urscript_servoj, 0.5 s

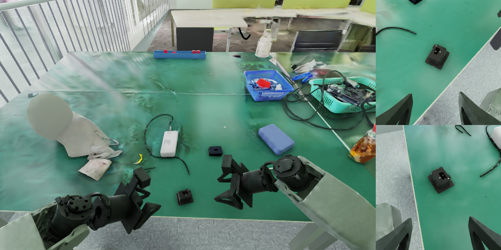R joints -18 -43 32 123 -19 -52 44, 461 -38 115, 21 72 -66, 96 -28 0, 62. L joints -9 63 -12 -136 51 45 7, 419 161 125, 49 -59 -64, -77 -64 0, 51. Torso joints -450. Base. Camera 155 61 624, 77 0 -64, -1 -100 0
servoj([-0.3071, -0.7586, 0.5666, 2.1395, -0.3262, -0.9034, 0.7750]) # right
rq_move(79) # right
servoj([-0.1579, 1.0989, -0.2055, -2.3757, 0.8937, 0.7874, 0.1243]) # left
rq_move(112) # left
set_torso([-0.450])
set_base([0.000, 0.000, 0.0000])

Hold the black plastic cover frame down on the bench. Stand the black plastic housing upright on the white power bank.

servoj([-0.3631, -0.7596, 0.6350, 2.0765, -0.3152, -0.8387, 0.8549]) # right
rq_move(78) # right
servoj([-0.0937, 1.1022, -0.2963, -2.3297, 0.8459, 0.7488, 0.2227]) # left
rq_move(110) # left
set_base([0.001, 0.001, 0.0000])
